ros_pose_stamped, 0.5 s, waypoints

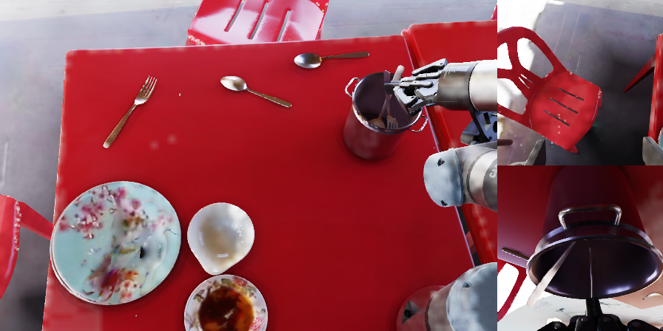R 396 -456 163, 64 35 -69, -48 88 0, 2. L 373 439 430, 47 -1 -88, 0 -100 1, 88. Camera 1 -5 875, 42 -19 -89, -35 -93 4
right_pose: {position: {x: 0.3965, y: -0.4563, z: 0.1634}, orientation: {x: -0.226, y: 0.890, z: 0.099, w: 0.384}}
right_gripper: {position: 0.0024}
left_pose: {position: {x: 0.3725, y: 0.4393, z: 0.4296}, orientation: {x: 0.970, y: 0.000, z: 0.242, w: 0.003}}
left_gripper: {position: 0.0875}

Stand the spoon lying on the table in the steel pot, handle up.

right_pose: {position: {x: 0.3897, y: -0.4595, z: 0.1769}, orientation: {x: -0.225, y: 0.886, z: 0.103, w: 0.393}}
right_gripper: {position: 0.0339}
left_gripper: {position: 0.0876}
